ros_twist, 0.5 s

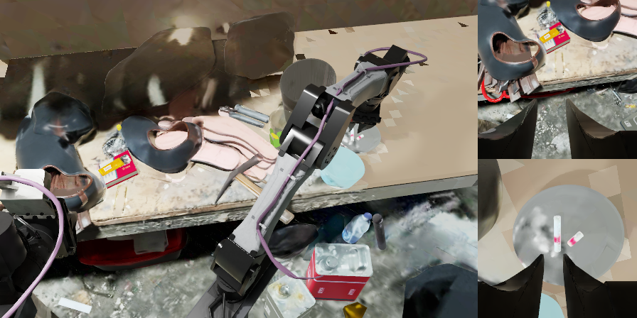R -20 -758 54, 21 -37 -91, -90 -44 -3, 19. L 261 -96 239, 56 -76 -33, -80 -59 0, 30. Camera -182 10 854, 35 -50 -80, -81 -58 1

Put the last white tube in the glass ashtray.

right_twist: {linear: {x: -0.022, y: 0.032, z: 0.078}, angular: {x: -0.14, y: -0.07, z: -0.01}}
right_gripper: {position: 0.020}
left_twist: {linear: {x: 0.000, y: 0.000, z: 0.000}, angular: {x: 0.00, y: 0.00, z: 0.00}}
left_gripper: {position: 0.030}
